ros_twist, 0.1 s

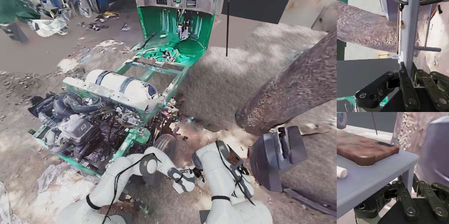R 409 -622 186, 90 -41 -12, -40 -91 8, 22. L 412 -352 241, 56 -83 3, 5 -1 -100, 13. Camera -40 -45 1427, 64 0 -76, -3 -100 -3

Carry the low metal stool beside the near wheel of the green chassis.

right_twist: {linear: {x: 0.013, y: 0.225, z: 0.000}, angular: {x: -0.01, y: -0.01, z: 0.30}}
right_gripper: {position: 0.000}
left_twist: {linear: {x: -0.072, y: 0.222, z: 0.001}, angular: {x: 0.00, y: 0.01, z: 0.28}}
left_gripper: {position: 0.000}
